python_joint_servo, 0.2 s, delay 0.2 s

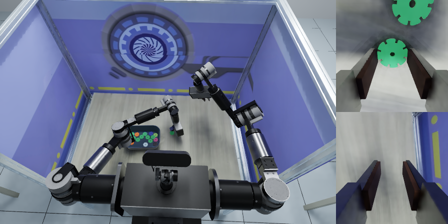R joints -9 94 48 -69 22 133 38, 593 -231 271, 27 -36 -89, -14 -93 33, 23. L joints 12 114 -13 -41 110 -84 8, 487 -64 18, 5 -14 -99, 94 33 0, 32. Camera -195 -14 1281, 56 2 -83, 4 -100 0
right.servo_j([-0.161, 1.634, 0.831, -1.204, 0.392, 2.324, 0.670])
right.gripper.move(0.023)
left.servo_j([0.216, 1.985, -0.223, -0.717, 1.916, -1.469, 0.134])
left.gripper.move(0.032)

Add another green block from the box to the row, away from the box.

right.gripper.move(0.024)
left.servo_j([0.194, 1.955, -0.241, -0.779, 1.907, -1.506, 0.108])
left.gripper.move(0.047)
